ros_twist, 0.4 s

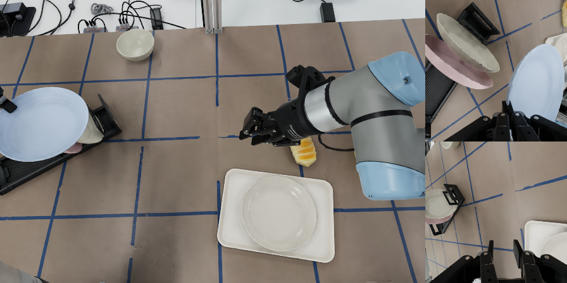R 438 -78 232, 13 59 -80, -16 -78 -60, 34. L 516 467 274, -33 -45 -83, -28 -80 54, 3. Camera 173 -15 785, 42 3 -91, -2 -100 -4

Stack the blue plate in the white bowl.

right_twist: {linear: {x: 0.042, y: 0.096, z: 0.043}, angular: {x: 0.00, y: 0.00, z: -0.15}}
right_gripper: {position: 0.034}
left_twist: {linear: {x: 0.023, y: -0.264, z: -0.057}, angular: {x: -0.11, y: -0.12, z: 0.29}}
left_gripper: {position: 0.000}
